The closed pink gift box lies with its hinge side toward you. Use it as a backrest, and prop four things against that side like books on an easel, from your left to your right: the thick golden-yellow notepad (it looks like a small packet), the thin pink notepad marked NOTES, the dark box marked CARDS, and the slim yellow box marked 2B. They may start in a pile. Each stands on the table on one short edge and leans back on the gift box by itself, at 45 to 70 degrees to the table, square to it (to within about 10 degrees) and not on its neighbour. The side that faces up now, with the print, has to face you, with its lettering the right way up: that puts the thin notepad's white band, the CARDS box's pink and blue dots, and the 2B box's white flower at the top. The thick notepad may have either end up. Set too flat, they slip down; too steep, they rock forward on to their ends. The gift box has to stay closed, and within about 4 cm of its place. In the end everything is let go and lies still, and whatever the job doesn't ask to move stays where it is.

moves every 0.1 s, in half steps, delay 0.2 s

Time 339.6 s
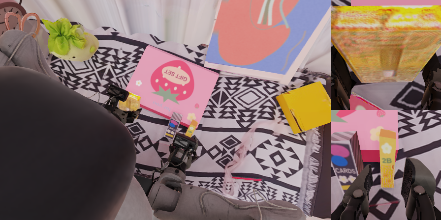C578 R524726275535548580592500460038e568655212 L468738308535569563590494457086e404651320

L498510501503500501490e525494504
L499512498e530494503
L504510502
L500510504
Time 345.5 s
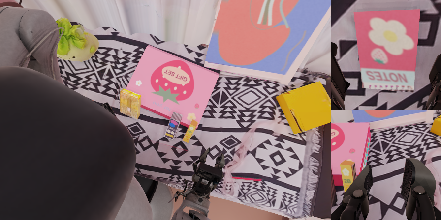C578 R543707262539518590592500460038e572646176 L443746284534592521553500415102e422630325

L499504498
L499508498
L498512497500498500500
L498512497
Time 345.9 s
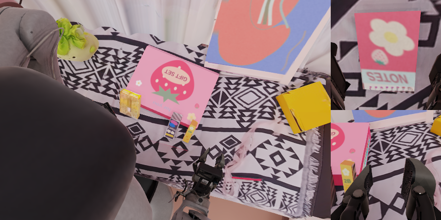C578 R543707262539518590592500460038e572646176 L443747284534591522553500415102e422630325

L500512496
L501510497
L502510496
L502510496
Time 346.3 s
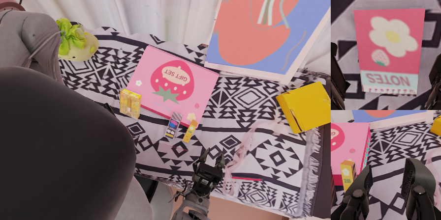C578 R543707262539518590592500460038e572646175 L443749285534591522554501416102e422633324

L502508496
L502510496
L501512495
L500508496
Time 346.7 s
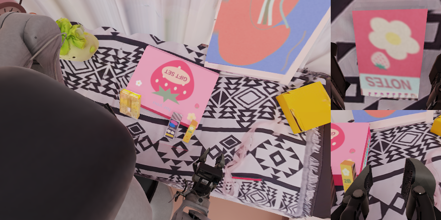C578 R543707262539518590592500460038e572646175 L443751285534591523554501416102e423634324

L500508496
L500510496e509506495
L500512496
L501510497
